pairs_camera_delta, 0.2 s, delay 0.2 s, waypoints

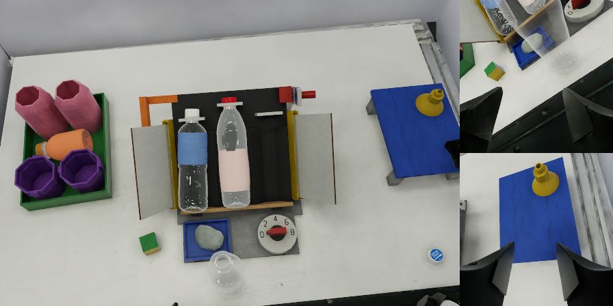R 468 -13 810, -13 -60 79, 95 14 26, 60. L -61 305 749, 24 -78 57, 85 46 27, 86. Camera 888, -2 -43 -90

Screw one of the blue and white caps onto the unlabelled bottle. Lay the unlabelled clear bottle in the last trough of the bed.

R: position x=-15 y=+69 z=-2 rotation rx=-21.4 ry=+0.5 rz=+6.8 grip=+1 | L: position x=+17 y=-3 z=+13 rotation rx=-0.2 ry=+12.6 rz=-2.9 grip=+1
